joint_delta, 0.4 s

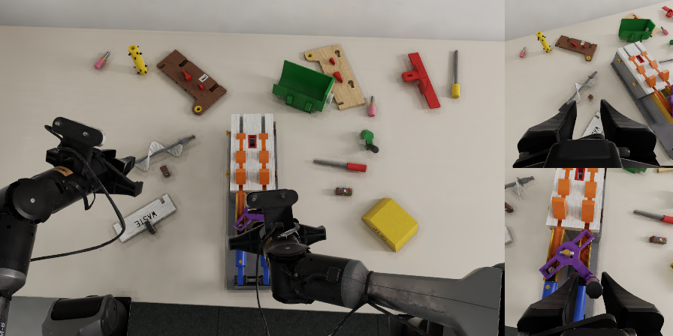R joints 76 91 -54 -37 49 91, 175 -12 118, 48 8 -87, 14 -99 -1, 29. L joints 5 54 -39 -27 44 41, 255 260 219, 63 -22 -75, -33 -94 0, 31. Camera -3 12 840, 38 3 -93, 5 -100 -1

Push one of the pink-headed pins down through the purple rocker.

R516470490518536486501 L532627398450498581501
